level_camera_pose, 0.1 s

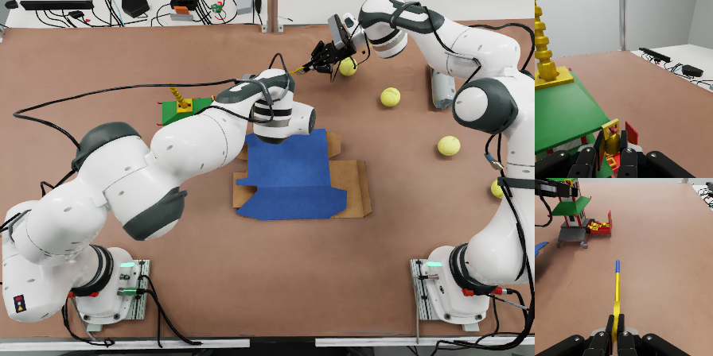R 128 927 769, -82 56 -14, -15 1 99, 7. L -182 873 590, -84 34 41, 44 0 90, 20. Camera 1039, -1 94 35, 100 1 0
R532732442418556486485501599007 L455718397416534541544500590020

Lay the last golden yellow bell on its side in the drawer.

R532732442418556486484501599000 L455717398415534541544500590000
